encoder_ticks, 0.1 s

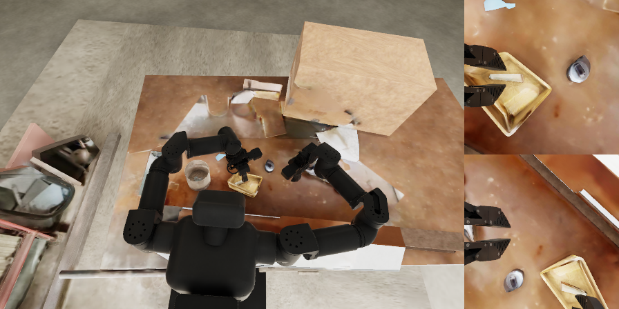R joints -84 -78 90 -109 3 -10 85, 408 -338 161, 0 0 -100, 73 69 0, 21. L joints -92 4 -99 -71 113 72 23, 422 -90 91, 8 -10 -99, -88 -47 -2, 27. Camera -150 -45 1297, 51 2 -86, 8 -100 2
1094,1156,3069,813,2088,1929,3012,21,1001,2090,922,1238,3333,2868,2309,27

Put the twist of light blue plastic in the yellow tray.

1094,1156,3069,813,2088,1929,3012,22,999,2091,920,1238,3333,2868,2309,27
